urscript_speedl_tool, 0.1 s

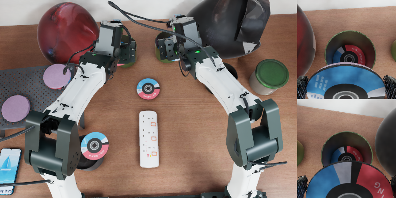R 84 742 494, -16 70 70, 97 0 23, 88. L -119 745 475, 3 73 68, 100 -1 -4, 88. Camera 909, -1 93 36, 100 1 0

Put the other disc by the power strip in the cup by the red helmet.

speedl(in_tool([0.065, 0.009, 0.092, -0.03, 0.34, 0.03]), a=5) # right
rq_move(53) # right
speedl(in_tool([0.083, 0.013, 0.075, 0.02, -0.02, 0.01]), a=5) # left
rq_move(53) # left
